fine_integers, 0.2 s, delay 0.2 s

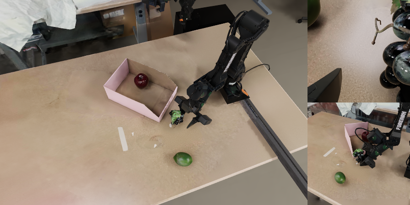R 280 118 59, 59 34 -73, 37 -92 -12, 51. Camera 535 447 878, -16 -50 -85, -95 31 0
28045,11796,5853,-26709,-4571,-10054,5120

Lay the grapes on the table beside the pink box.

27588,11423,4786,-26406,-4472,-11388,5244
